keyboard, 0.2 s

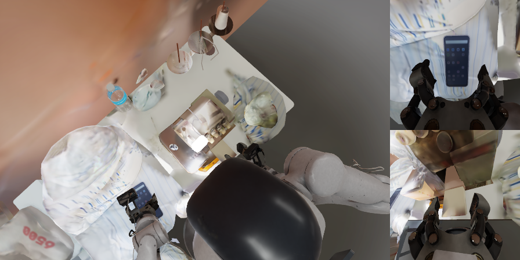R 159 1197 158, -72 29 63, 69 36 62, 74. L -212 1168 -58, -29 87 41, 84 2 54, 102. Camera 1269, 0 98 20, 100 0 0

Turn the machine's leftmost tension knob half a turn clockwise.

R> a15 r23 k7 e2 j8 x22
